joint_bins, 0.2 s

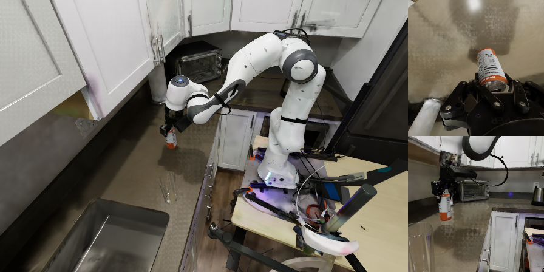R joints 20 -5 -4 -134 -18 145 44, 549 131 356, 32 -9 -94, 23 97 -2, 58. Camera 97 784 1030, 27 -69 -67, -93 -37 0

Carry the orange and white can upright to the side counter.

124 128 123 128 129 129 124 51
